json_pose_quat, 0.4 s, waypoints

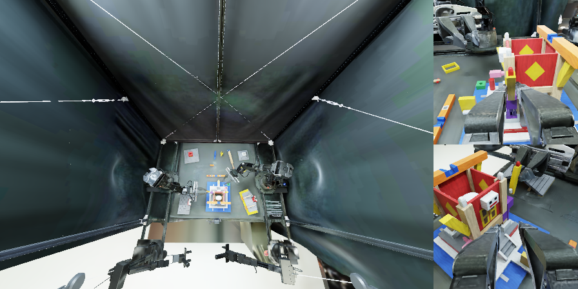R -26 -58 168, -58 77 -26, 80 60 1, 19. L -97 85 149, -2 -100 -1, -100 2 0, 9. Camera -180 15 1234, 43 -1 -90, 1 -100 1
{"right": {"position": [-0.026, -0.058, 0.168], "rotation": [0.543, -0.351, -0.711, -0.276], "gripper": 0.019}, "left": {"position": [-0.097, 0.085, 0.149], "rotation": [0.504, 0.498, -0.507, 0.491], "gripper": 0.009}}

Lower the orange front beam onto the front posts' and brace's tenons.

{"right": {"gripper": 0.020}, "left": {"position": [-0.095, 0.075, 0.147], "rotation": [0.504, 0.497, -0.506, 0.493], "gripper": 0.000}}
